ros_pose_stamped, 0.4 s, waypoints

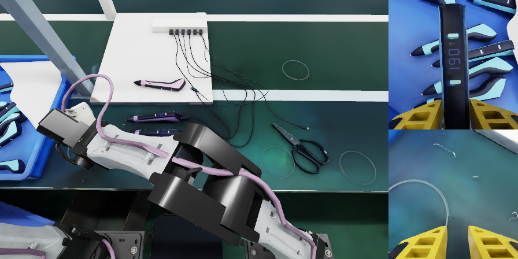R 288 284 52, 51 39 -77, 61 -79 0, 19. L 258 633 145, 51 32 -80, 59 -81 5, 23. Camera 53 -3 563, 45 1 -89, 1 -100 0
right_pose: {position: {x: 0.2882, y: 0.2839, z: 0.0516}, orientation: {x: -0.889, y: -0.305, z: -0.324, w: 0.111}}
right_gripper: {position: 0.0189}
left_pose: {position: {x: 0.2581, y: 0.6335, z: 0.1450}, orientation: {x: -0.900, y: -0.299, z: -0.309, w: 0.077}}
left_gripper: {position: 0.0228}

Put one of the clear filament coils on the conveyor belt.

right_pose: {position: {x: 0.2961, y: 0.2900, z: 0.0496}, orientation: {x: -0.886, y: -0.288, z: -0.348, w: 0.105}}
right_gripper: {position: 0.0176}
left_pose: {position: {x: 0.2577, y: 0.6675, z: 0.1450}, orientation: {x: -0.881, y: -0.341, z: -0.307, w: 0.117}}
left_gripper: {position: 0.0000}
